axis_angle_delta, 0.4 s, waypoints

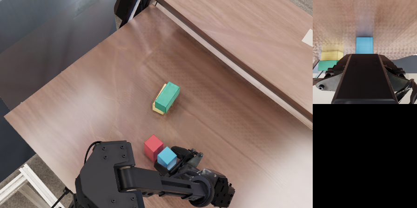R 251 -11 40, -3 82 -58, -100 -4 0, 39. Camera 52 -195 829, 30 34 -89, 74 -67 0

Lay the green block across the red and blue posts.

position: 1.4 1.2 6.2; rotation: -0.33 -0.45 0.83 24.0; gripper: 5.0
